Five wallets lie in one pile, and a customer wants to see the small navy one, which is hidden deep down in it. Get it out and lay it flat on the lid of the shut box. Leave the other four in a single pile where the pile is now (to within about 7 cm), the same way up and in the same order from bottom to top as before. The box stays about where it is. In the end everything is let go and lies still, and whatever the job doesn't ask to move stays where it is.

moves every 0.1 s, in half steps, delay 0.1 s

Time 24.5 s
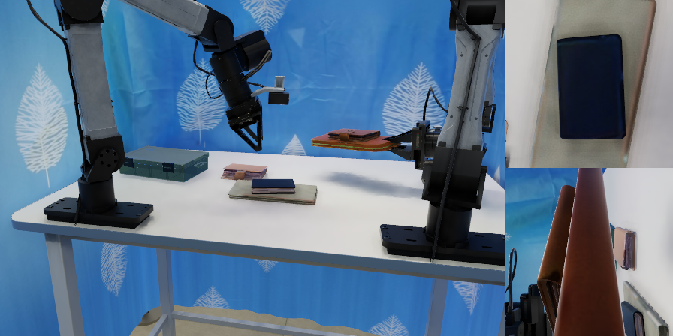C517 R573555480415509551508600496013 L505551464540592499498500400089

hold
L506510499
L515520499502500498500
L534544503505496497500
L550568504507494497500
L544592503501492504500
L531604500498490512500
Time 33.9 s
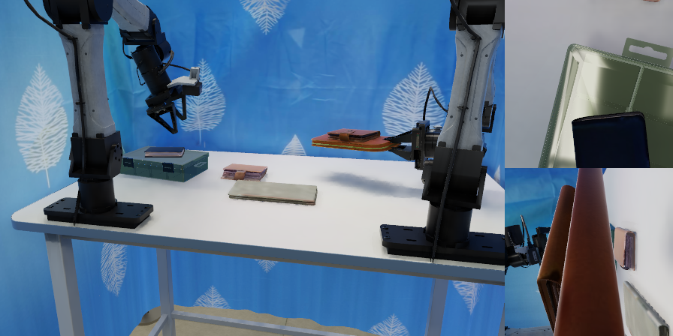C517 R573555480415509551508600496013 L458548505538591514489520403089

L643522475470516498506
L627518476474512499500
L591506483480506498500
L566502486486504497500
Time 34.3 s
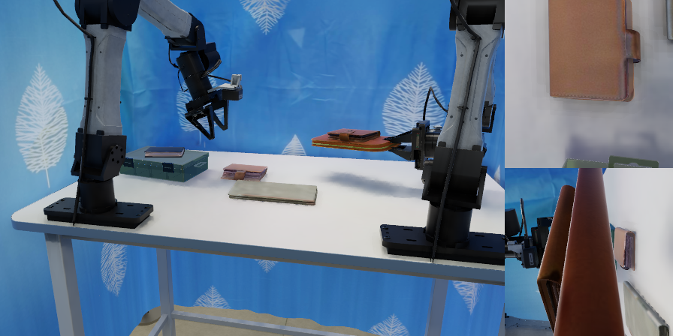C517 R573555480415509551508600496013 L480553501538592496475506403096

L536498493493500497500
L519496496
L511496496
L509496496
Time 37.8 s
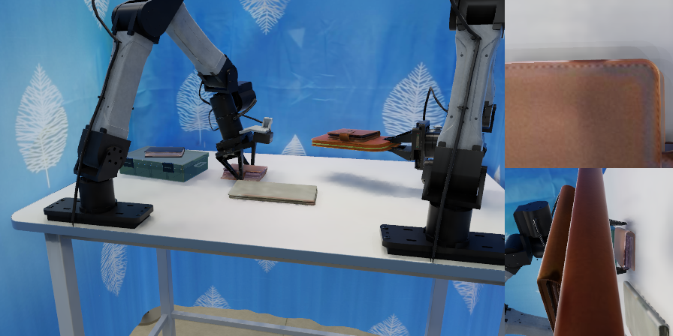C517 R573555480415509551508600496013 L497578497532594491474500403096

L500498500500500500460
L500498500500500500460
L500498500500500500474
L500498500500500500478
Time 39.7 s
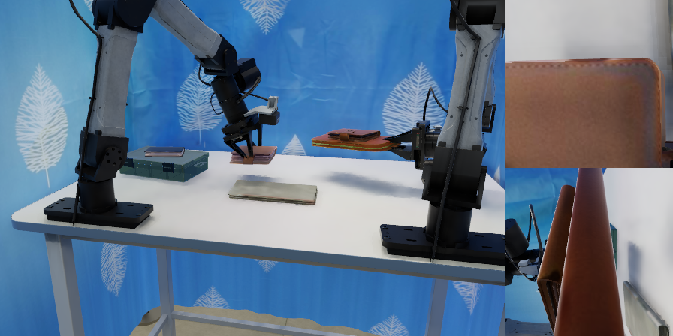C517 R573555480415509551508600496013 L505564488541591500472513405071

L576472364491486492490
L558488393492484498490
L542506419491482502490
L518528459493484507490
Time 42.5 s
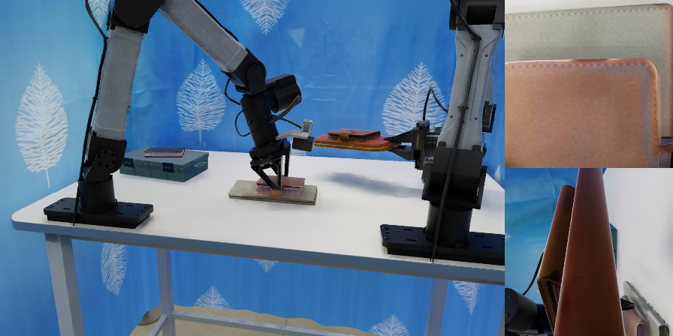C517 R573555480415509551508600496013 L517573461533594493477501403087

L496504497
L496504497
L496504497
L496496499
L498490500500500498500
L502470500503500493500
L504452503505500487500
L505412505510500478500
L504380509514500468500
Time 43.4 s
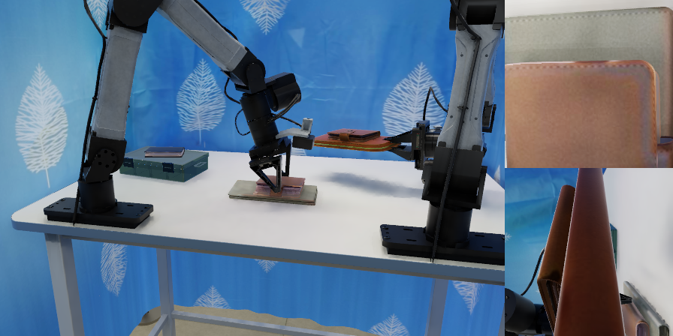C517 R573555480415509551508600496013 L518571462536593494477503403097

R490500498500498500490 L454382517512500472500
R480502498500494500490 L398402523508500481500
R459502492498486500490 L353430530504502491500
R437504488498480502490 L347442531503506493500
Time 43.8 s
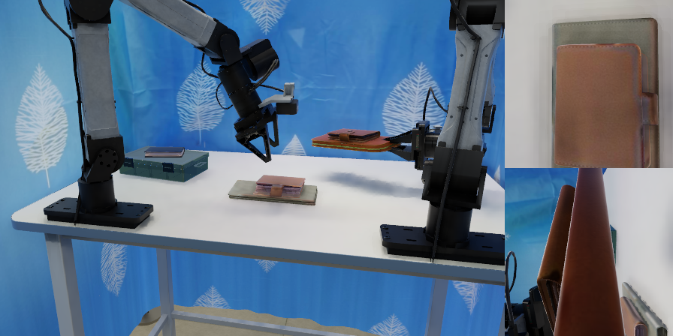C517 R572556480414509551508600497013 L509554465547588501481511402097

R412506479500470500490 L348450527503512493500
R398508472500466500490 L353452524506516491500
R385510461500460500490 L376458519506518491500
R381512452498458500490 L400462513508522489500
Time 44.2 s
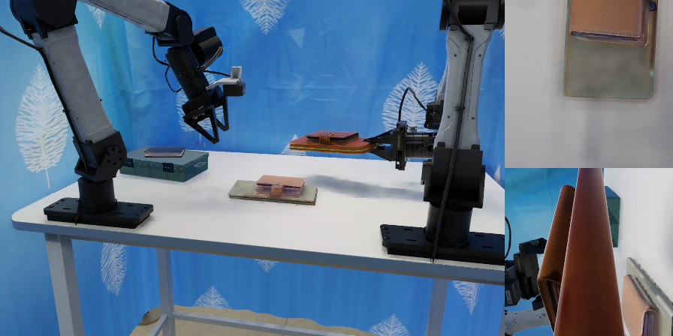C517 R558556477407509536509600498013 L481546472546589501487508401097

R384510445498458500490 L434470505508522489500
R390512438498460500490 L458468506513520488500
R408510439498464500490 L485468503513518488500
R422508442494468501490 L499470504512514490500
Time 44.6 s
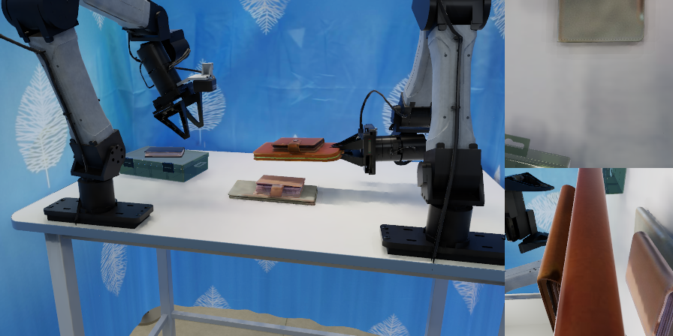C517 R539558469401509512509600502013 L468545474546589498482507402097

R449516457498478500490 L504472501510510490500
R467528469500486500490 L504476501508506491500
R483538480498494500490 L502476500506504491500
R491542484494496499490 L502476500505504493500
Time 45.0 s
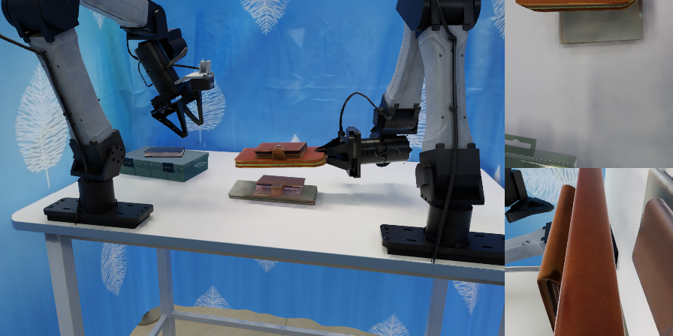C517 R531559464400509500509600505013 L468544474548588499479510403097

R493536484488498500490 L504480501505504493500
R494530487490498500490 L504488501505502497500
R494524487490498500490 L500496498
R494518487490498500490
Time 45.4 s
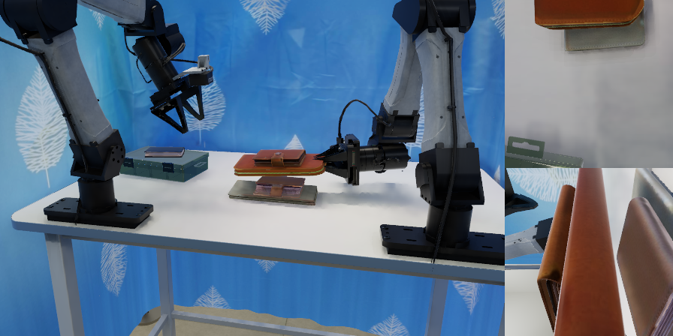C517 R530563463400509500509599506013 L468541474550587500478513403097

R494514489490498500490
R494514489490498500490
R494514487490498500490
R494514487492496500490
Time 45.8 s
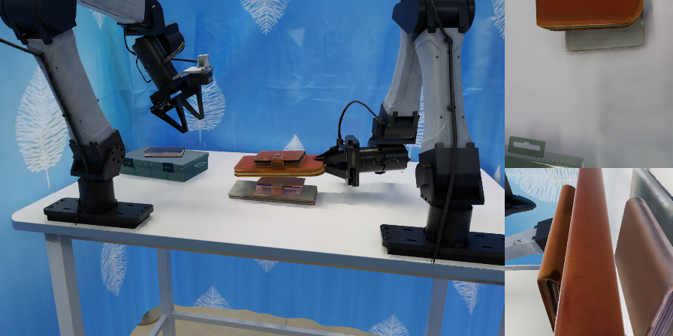C517 R530563463400509500509600505013 L468541474550586500478513403097

R496510489494498501490
R496504497
hold
hold
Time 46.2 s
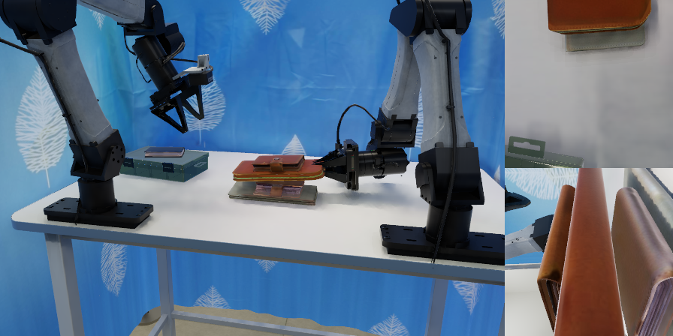C517 R530565462400509499509600502013 L468541474550586500478513403097

R501498496
hold
hold
hold
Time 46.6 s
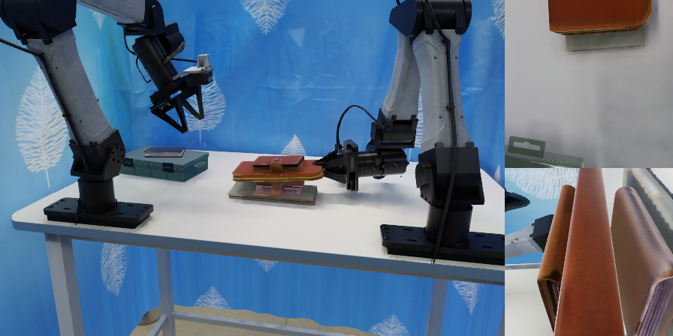C517 R530565462400509499509600501013 L468541474550586500478513403097

hold
hold
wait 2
R500502502
R500506502
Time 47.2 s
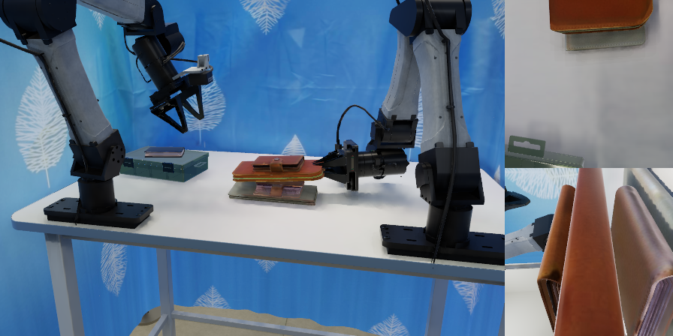C517 R530565462400508499508600502013 L468541474550587500478513403097

R500510500
R500514500
R500516498496500499509
R500516498494500499500
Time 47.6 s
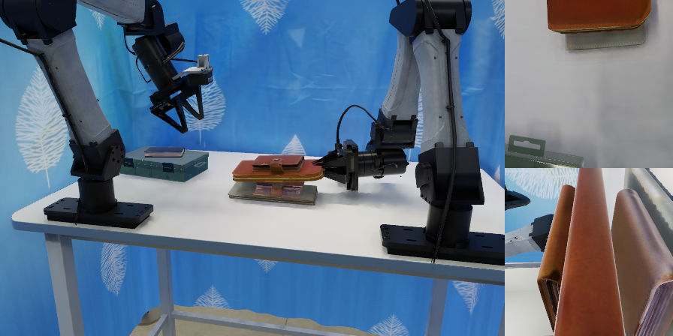C517 R530565462400508499508600504013 L468541474550587501478513403097

R500516498494500499514
R500516498496500499513
R500516500496500497520
R500520500497500495514
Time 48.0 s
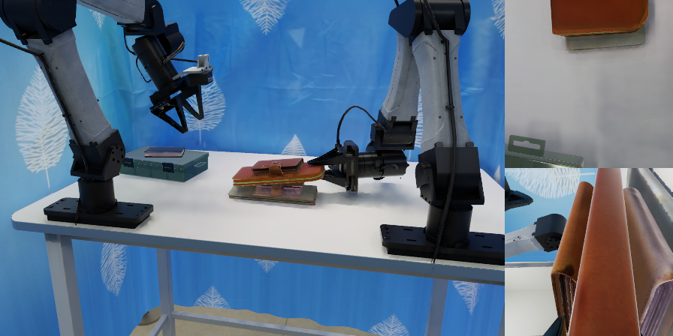C517 R530565462400507499506600503030 L468541474550587501478513403097

R500522500497500495516
R500522500497500493510
R500522500495500493505
R500518502497500493500
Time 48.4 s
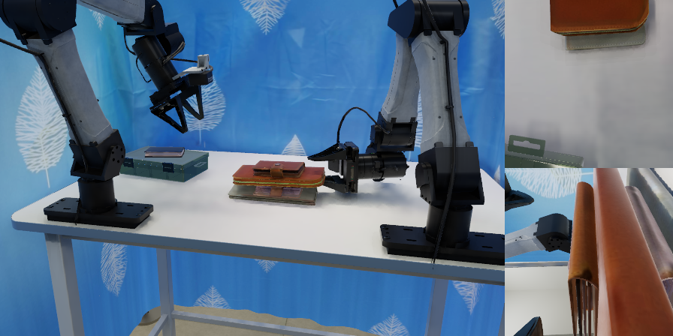C517 R530566462400506499506600502049 L468541474550587501478513403097

R500516502499500494500
R502512502499500494500
R502510502
R501506504
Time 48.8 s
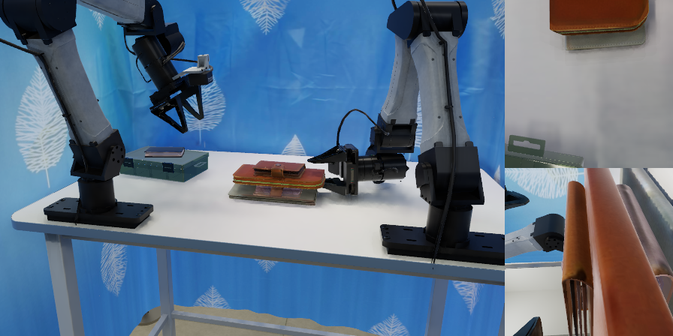C517 R530567461400507499507600501049 L468541474550587501478513403097

R499504504
hold
hold
hold
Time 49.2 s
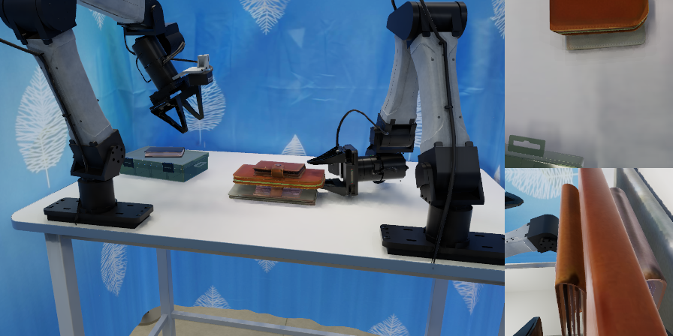C517 R530568462400509499509600502049 L468541474550587501478513403097

hold
hold
R511500496500504500500
R522500494500510500500
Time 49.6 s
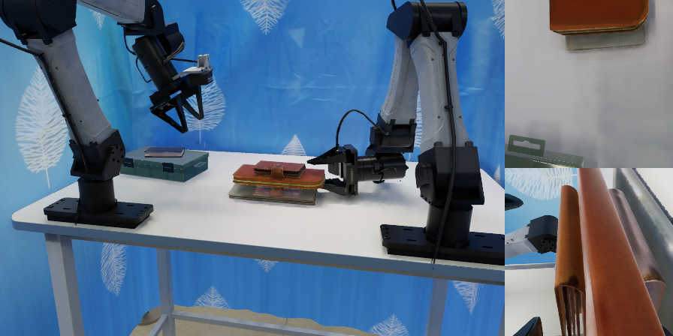C517 R530568462400509499509600501049 L468541474550587501478513403097

R536500493500516500500
R546496495500520500500
R557492499504526501500
R563490500508530500500
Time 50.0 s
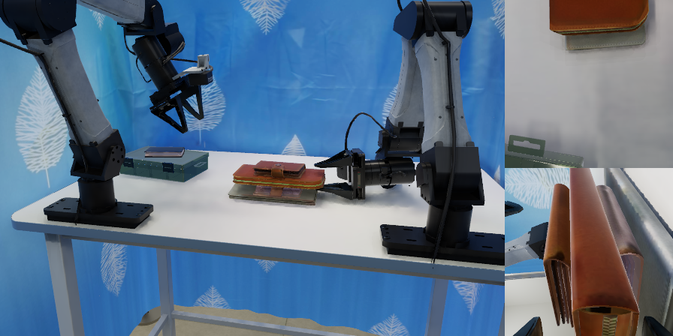C517 R533570461400509504509600498049 L468541474550587501478513403097

R574482498506536499500
R582472500506540499500
R568444505506534499513
R551424508506524499513
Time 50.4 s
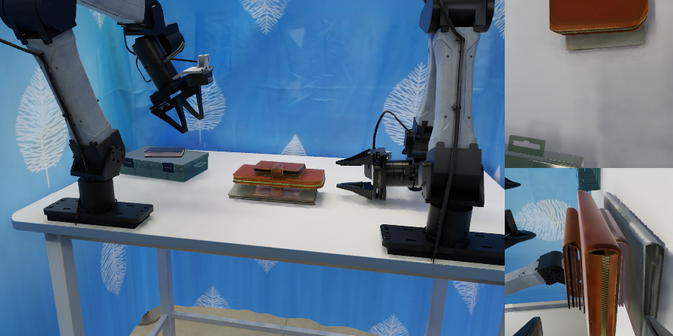C517 R545568461403509523508600497049 L468541474550587501478513403097

R531424506506514499511
R525438509509512498505
R522454514513508496500
R518462512509508498500
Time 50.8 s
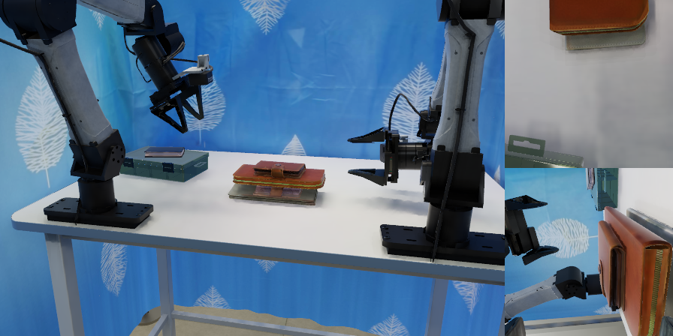C517 R551557461406509534508600496066 L468541474550587501478513403097

R515476509504506499500
R511482508
R509488506
R509490506
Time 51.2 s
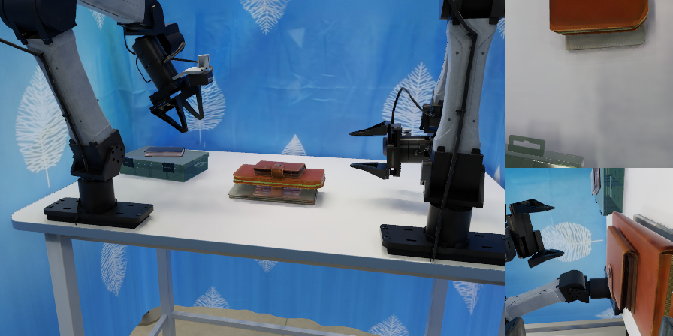C517 R552555462407509535508600497066 L468541474550587501478513403097

R509490504
R509490506504502499500
R507490505506502499500
R505492505509500498500
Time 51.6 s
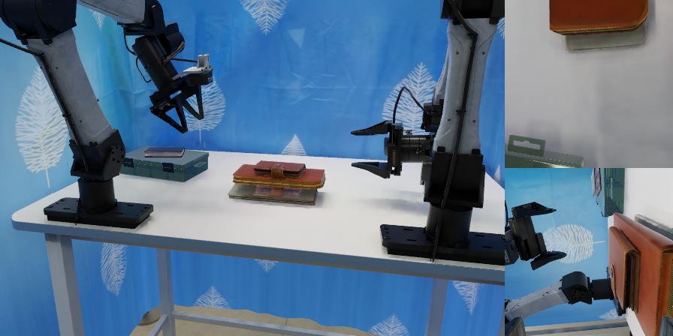C517 R553554462407509536508600496066 L468541474550587501478513403097

R502496502
hold
hold
hold
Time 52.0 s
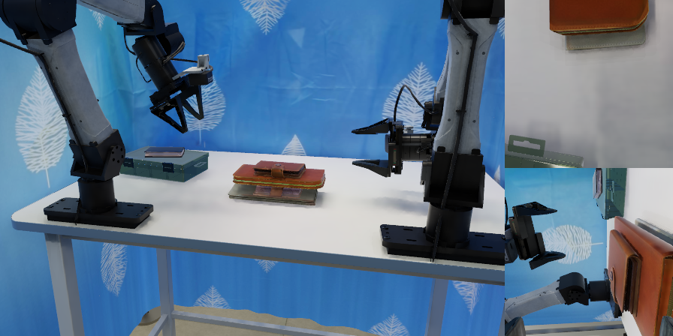C517 R553553462407509536509600499066 L468541474550587501478513403097

hold
hold
hold
hold
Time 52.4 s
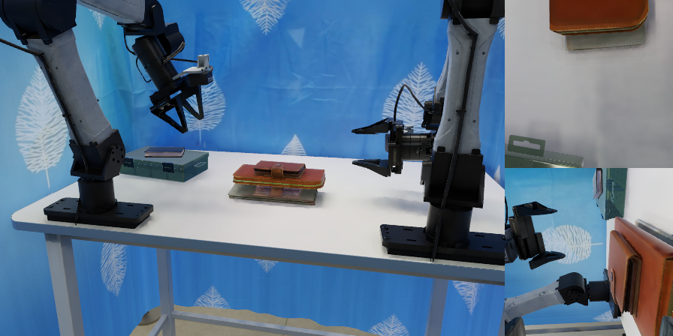C517 R553553462407509536509600499066 L468541474550587501478513403097

hold
hold
hold
hold
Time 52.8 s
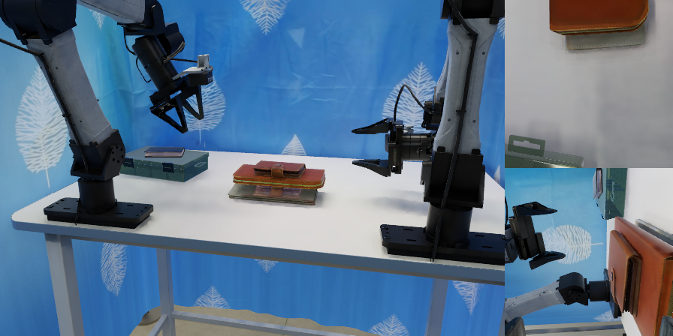C517 R553553462407509536509600499066 L468541474550587501478513403097

hold
hold
hold
hold
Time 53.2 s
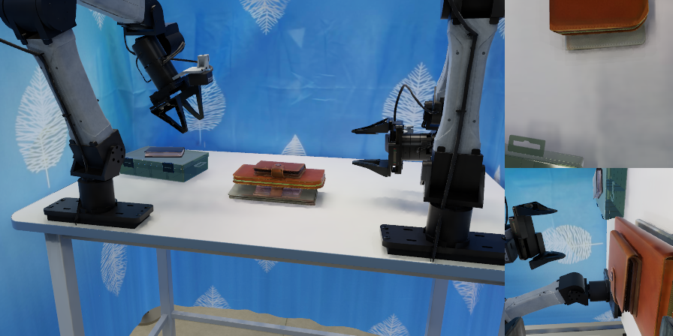C517 R553553462407509536509600499066 L468541474550587501478513403097

hold
hold
hold
hold
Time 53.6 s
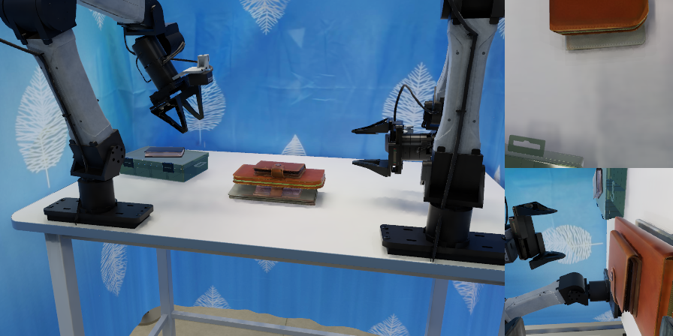C517 R553553462407509536509600499066 L468541474550587501478513403097

done
